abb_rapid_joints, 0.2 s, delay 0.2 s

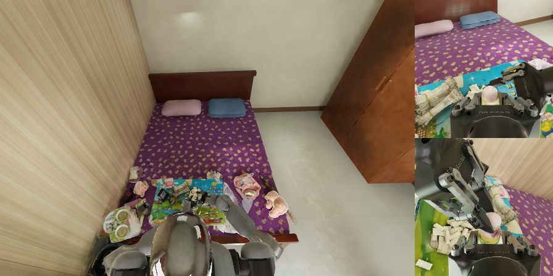R joints -51 66 -12 84 -17 -9 -31, 523 28 340, 50 66 -56, 85 -25 46, 43. L joints 55 -56 25 -106 -48 26 -41, 501 28 381, 78 -25 -57, -36 -93 -9, 32. Camera -95 -66 1607, 70 -2 -72, -6 -100 -3
T_ROB_R: MoveAbsJ [-50.7,66.3,-12.0,84.0,-16.7,-8.7,-30.9], vmax, fine, tool0;
T_ROB_R: g_MoveTo 42.6;
T_ROB_L: MoveAbsJ [54.6,-56.1,25.5,-105.5,-48.1,26.3,-40.9], vmax, fine, tool0;
T_ROB_L: g_MoveTo 32.0;

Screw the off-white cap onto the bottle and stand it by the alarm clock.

T_ROB_R: MoveAbsJ [-50.7,66.3,-12.0,84.1,-16.6,-8.7,-30.9], vmax, fine, tool0;
T_ROB_R: g_MoveTo 0.0;
T_ROB_L: MoveAbsJ [42.6,-46.2,35.7,-104.8,-41.2,29.9,-22.7], vmax, fine, tool0;
T_ROB_L: g_MoveTo 0.0;
